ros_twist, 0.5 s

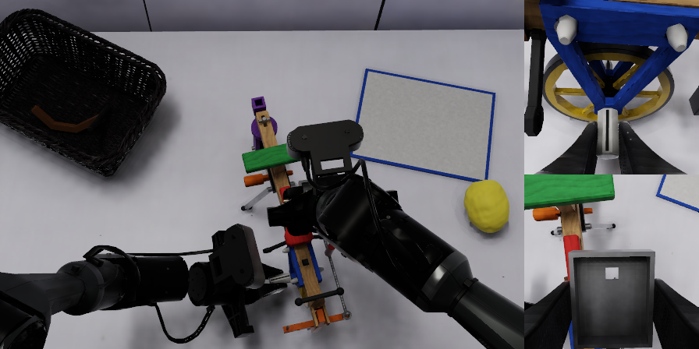R 314 -59 202, 44 4 -90, 15 -99 3, 51. L 254 -1 49, 18 -80 -57, -97 -25 4, 14. Camera 28 14 931, 40 0 -92, 1 -100 0

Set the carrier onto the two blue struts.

right_twist: {linear: {x: -0.068, y: 0.019, z: -0.039}, angular: {x: 0.03, y: -0.02, z: 0.14}}
right_gripper: {position: 0.010}
left_twist: {linear: {x: 0.000, y: 0.000, z: 0.000}, angular: {x: 0.00, y: 0.00, z: 0.00}}
left_gripper: {position: 0.000}
